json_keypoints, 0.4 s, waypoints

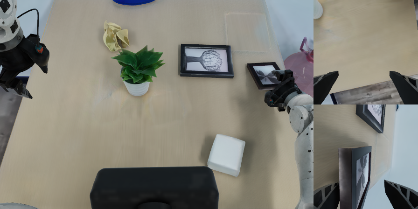R 583 -414 58, 87 9 -48, 47 5 88, 57. L 407 317 291, 1 -1 -100, -97 26 -1, 79. Camera -6 -6 847, 53 2 -85, 1 -100 -1
{"right": {"points": [478.5, -425.1, 115.4, 565.2, -415.7, 24.5, 601.5, -411.7, 91.9]}, "left": {"points": [405.8, 317.6, 411.0, 358.9, 329.7, 290.6, 454.1, 304.0, 291.4]}}

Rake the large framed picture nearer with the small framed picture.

{"right": {"points": [471.8, -426.1, 116.3, 550.9, -416.8, 13.7, 599.8, -411.6, 100.0]}, "left": {"points": [405.9, 317.4, 411.1, 358.8, 329.6, 290.7, 454.6, 303.9, 291.5]}}
